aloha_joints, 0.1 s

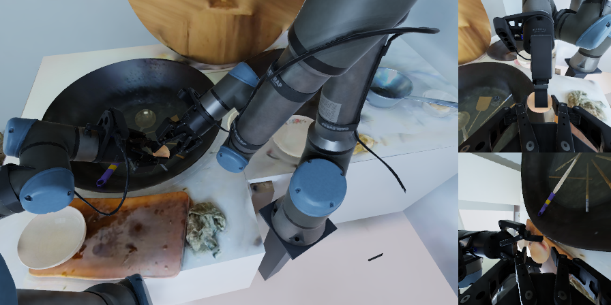R joints -58 -98 -151 22 134 54, 319 -50 157, 8 84 -54, -5 -54 -84, 58. L joints -93 -84 -140 -47 41 93, 320 -46 154, -6 -77 -64, -100 9 0, 54. Camera -122 -1 716, 50 -30 -81, -52 -86 0
[-1.617, -1.474, -2.435, -0.826, 0.717, 1.617, 0.62, -1.014, -1.719, -2.636, 0.383, 2.335, 0.936, 0.66]

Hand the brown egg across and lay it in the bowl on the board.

[-1.616, -1.474, -2.436, -0.827, 0.717, 1.617, 0.61, -1.075, -1.641, -2.637, 0.258, 2.372, 0.870, 0.72]
